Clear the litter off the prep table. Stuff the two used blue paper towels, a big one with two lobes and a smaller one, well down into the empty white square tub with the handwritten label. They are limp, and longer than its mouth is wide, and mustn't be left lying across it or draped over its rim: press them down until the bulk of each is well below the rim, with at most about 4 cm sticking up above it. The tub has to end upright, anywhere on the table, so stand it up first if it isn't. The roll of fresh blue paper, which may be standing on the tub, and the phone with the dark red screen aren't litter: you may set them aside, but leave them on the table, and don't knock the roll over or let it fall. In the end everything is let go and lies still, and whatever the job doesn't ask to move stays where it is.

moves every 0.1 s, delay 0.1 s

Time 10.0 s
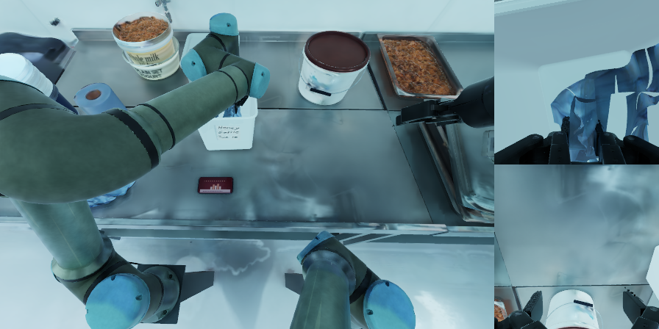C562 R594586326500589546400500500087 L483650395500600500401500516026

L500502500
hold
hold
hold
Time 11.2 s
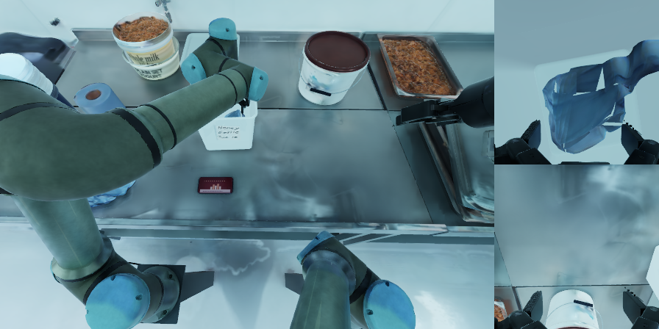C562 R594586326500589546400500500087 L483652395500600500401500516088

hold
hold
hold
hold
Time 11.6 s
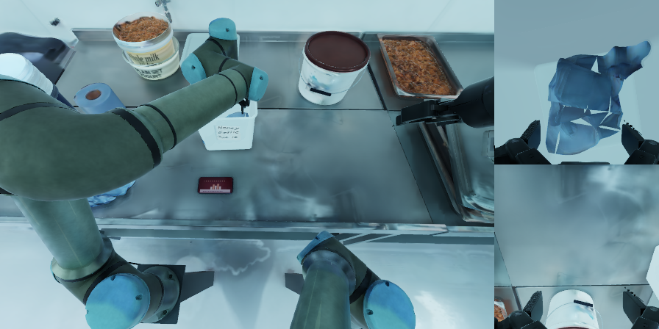C562 R594586326500589546400500500087 L483652395500600500401500516088

hold
hold
hold
hold
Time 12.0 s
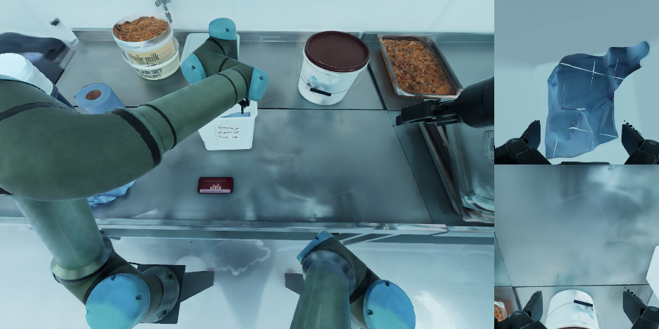C562 R594586326500589546400500500087 L483652395500600500401500516088

hold
hold
hold
hold
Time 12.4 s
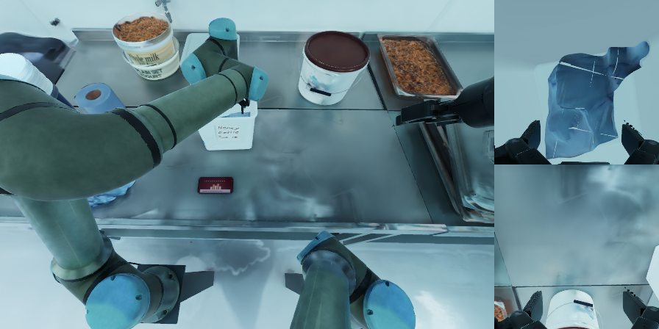C562 R594586326500589546400500500087 L483652395500600500401500516088

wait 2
L499487498502500499500
L494454492508497498500
L487413482515494495500
L479385470520492493500
L473383462521492491500
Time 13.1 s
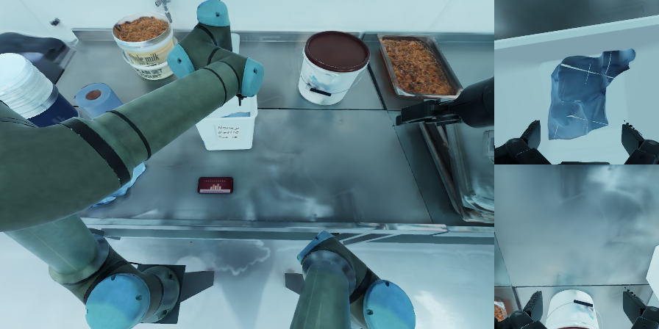C562 R594586326500589546400500500087 L480633391503599511401502512088

L473401461518492492500
L479434471512494494500
L490470485506497497500
L497493496
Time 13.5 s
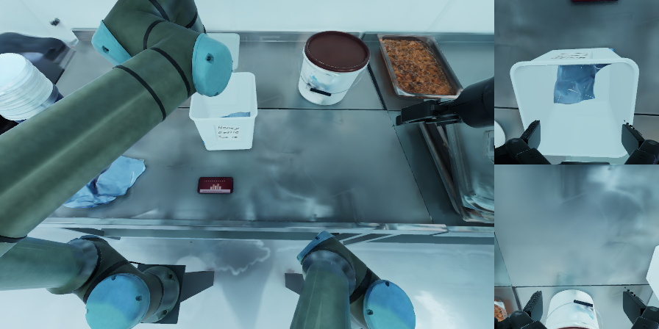C562 R594586326500589546400500500087 L471601379510594532401509504088

hold
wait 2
L494502501500499501500
L478509506499497501500
L453521512497495502500
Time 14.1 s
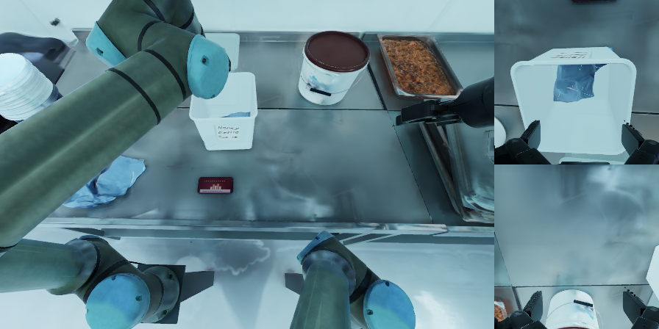C562 R594586326500589546400500500087 L470600379510594533400509503088

L428533515496492503500
L405544514494490504500
L387551508493487504500
L371557498492486503500
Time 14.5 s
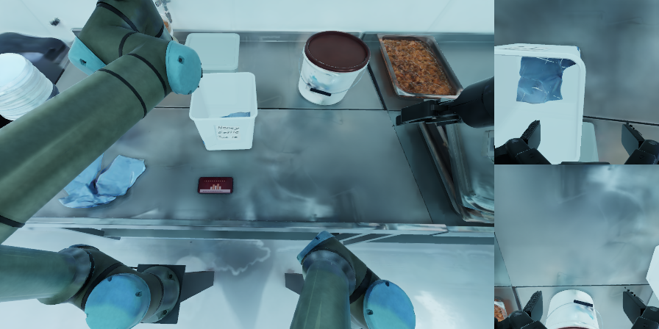C562 R594586326500589546400500500087 L442612384503596528400505492088

L362561484492484502500
L358563469491484501500
L410541475494490501500
L412540465494490500500
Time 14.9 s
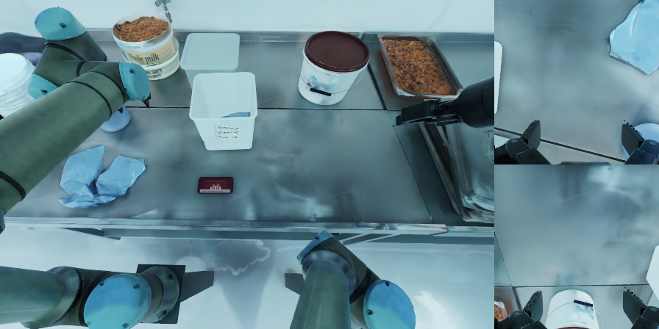C562 R594586326500589546400500500087 L394634378496598518404501473088

L405545451493488499500
L416539456494489499500
L427537450494490498500
L427539440495489498500
